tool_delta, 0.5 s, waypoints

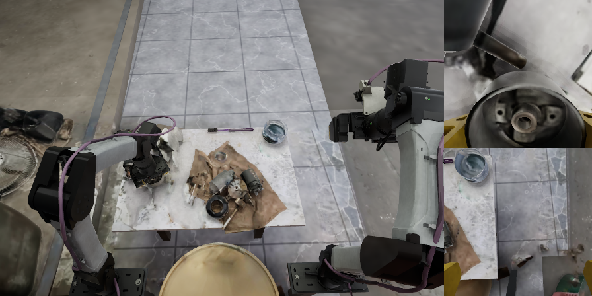R 327 533 409, 1 88 47, 100 0 0, 94. L -256 825 446, -2 99 10, 85 -3 52, 67. Camera 846, -2 82 57, 100 2 0

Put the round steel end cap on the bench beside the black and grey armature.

R500500500 L500500500500500500521
